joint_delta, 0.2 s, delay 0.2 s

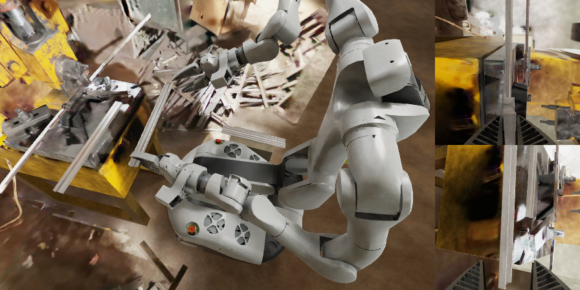R joints 48 -68 -136 -162 53 -69 -25, 533 -142 77, 85 17 -49, 49 7 87, 51. L joints 106 14 -1 -142 -107 -1 38, 574 172 39, 96 -21 -16, 16 1 99, 13. Camera 236 479 656, 14 -55 -82, -97 -24 0

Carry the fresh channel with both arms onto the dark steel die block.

R472494291524268588328501 L457510443466454482596487
